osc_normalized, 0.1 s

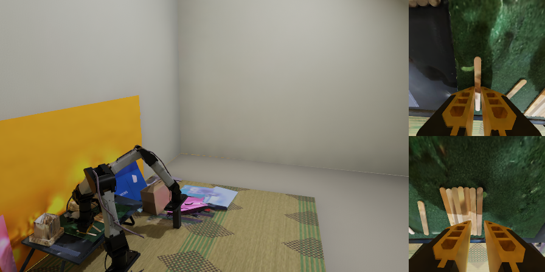R 302 -4 45, 12 -4 -99, -1 -100 4, 20. L 309 159 19, 13 -3 -99, 12 -99 5, 8. Camera -665 1167 855, 30 -92 -25, -95 -31 0

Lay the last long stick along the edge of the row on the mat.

[0.010, -0.049, 0.024, -0.004, 0.009, -0.015, 0.57, 0.005, 0.005, 0.011, -0.002, -0.012, 0.000, 0.90]
